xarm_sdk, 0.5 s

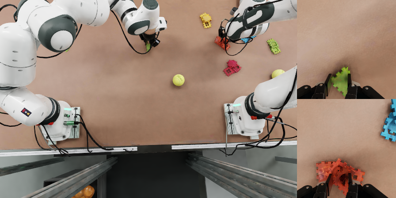R 420 -461 30, -1 0 -100, -49 -87 1, 33. L 413 6 17, 0 2 -100, -56 -83 -1, 33. Camera -168 23 1052, 22 -1 -97, -3 -100 0
right.set_servo_cartesian([419.8, -460.9, 30.3, 179.6, 0.6, -29.4])
right.set_gripper_position(315)
left.set_servo_cartesian([413.2, 5.7, 17.1, -179.3, 0.7, -34.2])
left.set_gripper_position(315)

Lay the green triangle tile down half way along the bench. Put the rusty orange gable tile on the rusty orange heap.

right.set_servo_cartesian([432.2, -458.1, 29.1, 180.0, 0.3, -28.7])
right.set_gripper_position(1)
left.set_servo_cartesian([424.1, -4.8, 17.0, -180.1, -0.1, -34.1])
left.set_gripper_position(2)
